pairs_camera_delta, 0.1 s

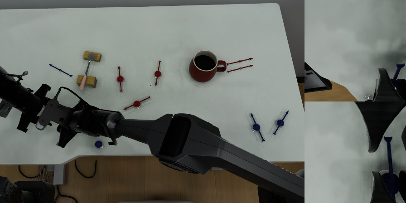R -268 68 847, -53 9 84, 36 -87 33, 23. L -311 49 836, 31 45 83, 36 -87 34, 29. Camera 855, -1 -35 -94

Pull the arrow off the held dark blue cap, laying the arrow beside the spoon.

R: position x=+0 y=+0 z=+0 grip=-11 | L: position x=+0 y=+1 z=+11 rotation rx=+0.8 ry=-0.1 rz=+0.3 grip=-1
